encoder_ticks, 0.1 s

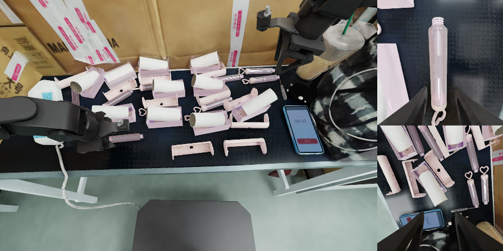R joints -96 45 107 -94 -82 30 65, 558 -195 193, 7 13 -99, 98 -17 5, 42. L joints 62 -65 -101 112 40 -18 -45, 420 262 21, 18 -17 -97, -98 -13 -16, 38. Torso joints 77. Base. Camera 217 24 484, 48 1 -88, 2 -100 0
960,2563,3267,976,1119,2394,2786,42,2753,1314,894,3323,2509,1838,1536,38,77,0,0,2048

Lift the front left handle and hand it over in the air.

960,2563,3267,976,1119,2394,2786,43,2748,1319,892,3314,2504,1840,1542,39,77,0,0,2048
